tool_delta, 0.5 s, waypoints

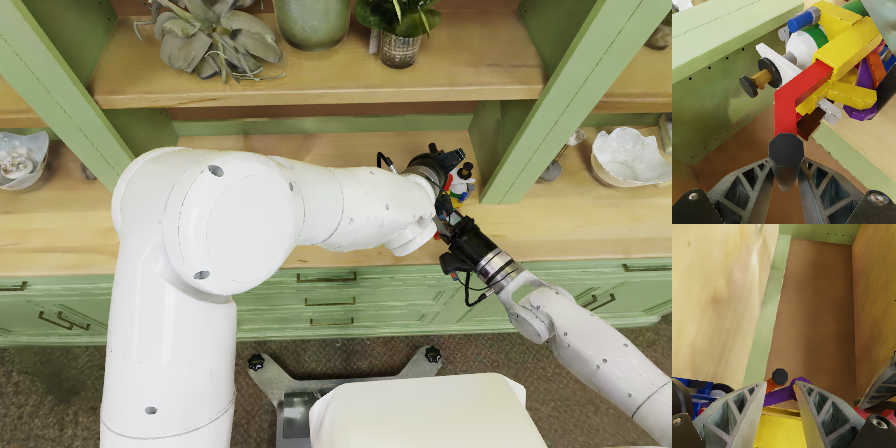R 222 696 441, -58 6 81, -14 -99 -3, 25. L 209 597 498, 43 49 76, -70 71 -7, 15. Camera 809, 0 87 50, 100 0 0

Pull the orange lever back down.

R500499528500500501501 L500500500500500500485
